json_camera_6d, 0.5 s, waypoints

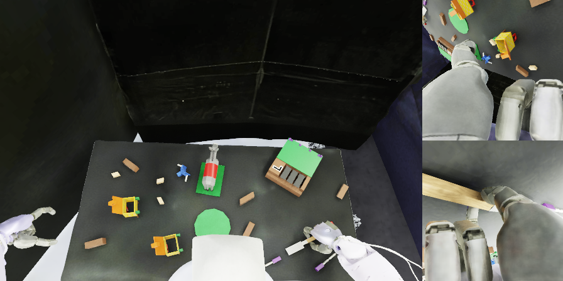R 406 412 1220, -16 51 85, 22 86 -47, 15, tips -37 -91 191, -35 -111 191, -18 -81 94, 4 -77 91, 19 -89 78. L -525 295 961, 47 46 75, -39 -66 64, 95, tips -59 50 196, -60 162 193, -19 77 97, 5 76 97, 19 85 80. Camera 1285, 1 -48 -88
{"right": {"position": [0.406, 0.412, 1.220], "rotation": [0.961, -0.112, 0.253, 0.223, 0.855, -0.468], "gripper": 0.015, "thumb": [-0.037, -0.091, 0.191], "index": [-0.035, -0.111, 0.191], "middle": [-0.018, -0.081, 0.094], "ring": [0.004, -0.077, 0.091], "little": [0.019, -0.089, 0.078]}, "left": {"position": [-0.525, 0.295, 0.961], "rotation": [-0.790, 0.598, 0.132, -0.390, -0.657, 0.645], "gripper": 0.095, "thumb": [-0.059, 0.050, 0.196], "index": [-0.060, 0.162, 0.193], "middle": [-0.019, 0.077, 0.097], "ring": [0.005, 0.076, 0.097], "little": [0.019, 0.085, 0.080]}}

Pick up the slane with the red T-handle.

{"right": {"position": [0.406, 0.406, 1.209], "rotation": [0.964, -0.110, 0.242, 0.216, 0.853, -0.475], "gripper": 0.000, "thumb": [-0.037, -0.091, 0.191], "index": [-0.035, -0.112, 0.191], "middle": [-0.018, -0.081, 0.094], "ring": [0.004, -0.077, 0.091], "little": [0.019, -0.089, 0.078]}, "left": {"position": [-0.525, 0.295, 0.961], "rotation": [-0.790, 0.599, 0.131, -0.391, -0.657, 0.645], "gripper": 0.095, "thumb": [-0.059, 0.050, 0.196], "index": [-0.060, 0.162, 0.193], "middle": [-0.019, 0.077, 0.097], "ring": [0.005, 0.076, 0.097], "little": [0.019, 0.085, 0.080]}}
